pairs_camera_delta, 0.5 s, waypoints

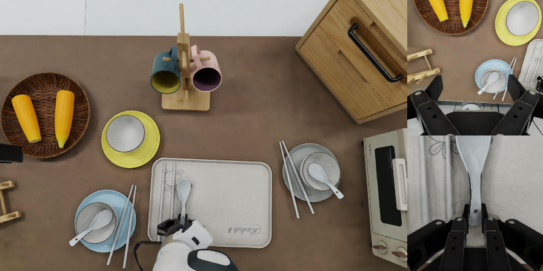R -64 254 850, -1 -12 99, 100 5 2, 18. L -390 44 529, -3 15 99, 100 -6 3, 88. Camera 904, 2 -15 -99

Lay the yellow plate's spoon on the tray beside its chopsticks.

R: position x=+4 y=+3 z=+0 rotation rx=+0.2 ry=+0.2 rz=+0.0 grip=-18
